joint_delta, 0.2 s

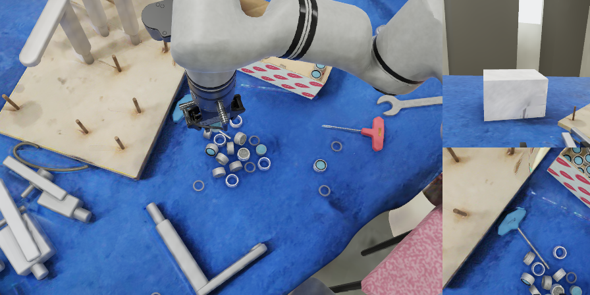R joints 89 80 -117 -54 -104 -108 251, 421 -159 133, 9 -10 -99, -47 -88 4, 22. L joints -2 -111 39 120 109 78 -150, 425 333 203, 93 -25 -27, -25 -97 4, 63. Camera 216 35 742, 26 -26 -93, -71 -70 0

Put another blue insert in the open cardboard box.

R495464502507498482511478
